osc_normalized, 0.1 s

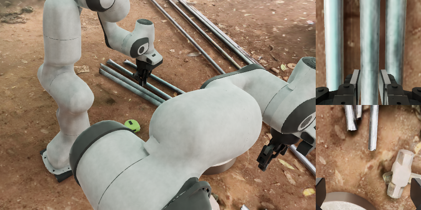R 325 -307 310, -2 2 -100, -100 1 2, 85. L 431 447 76, -2 5 -100, -98 -20 1, 20. Camera -254 -489 986, 47 56 -68, 77 -63 1

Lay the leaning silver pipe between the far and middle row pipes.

[0.000, 0.000, 0.000, 0.000, 0.000, 0.000, -1.00, -0.063, -0.023, -0.016, 0.001, 0.003, -0.001, 0.16]
